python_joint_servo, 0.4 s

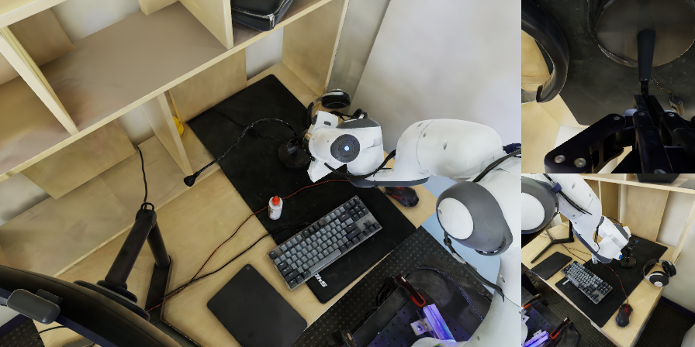R joints -28 38 10 -103 -88 177 71, 727 -169 117, 59 -20 -78, 17 98 -12, 8. Camera 327 341 1101, 34 -30 -89, -65 -76 1
arm.servo_j([-0.497, 0.660, 0.168, -1.799, -1.537, 3.089, 1.232])
arm.gripper.move(0.008)

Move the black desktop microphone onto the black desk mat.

arm.servo_j([-0.487, 0.691, 0.159, -1.756, -1.542, 3.091, 1.237])
arm.gripper.move(0.000)
